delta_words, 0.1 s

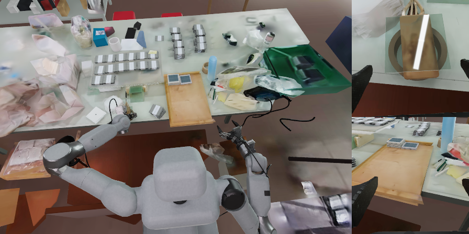R 286 1053 569, -36 25 90, 93 -1 38, 100. L -354 1182 698, -15 79 59, 97 1 24, 100. Camera 1236, -1 86 50, 100 1 0

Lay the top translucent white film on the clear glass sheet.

L left 19 up 14 away 22 tipnear 1 ccw 6 tipright 1 open 1
